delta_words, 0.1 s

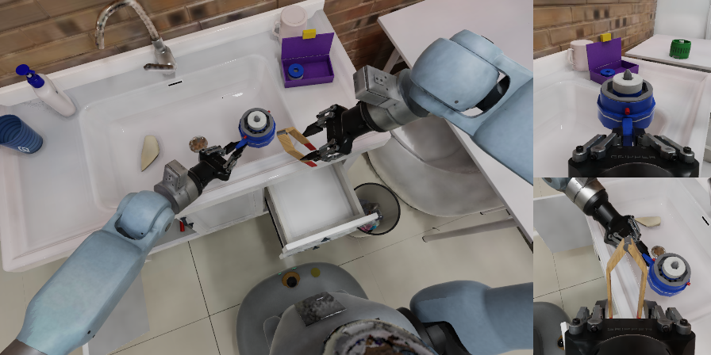R 77 573 245, -54 84 2, 0 -2 100, 47. L -62 699 308, 58 43 69, 77 0 -64, 14. Camera 1339, 0 95 30, 100 0 0

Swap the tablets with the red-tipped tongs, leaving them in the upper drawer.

R right 15 down 24 near 14 ccw 4 tipright 5 close 3 L right 0 tipaway 0 close 14
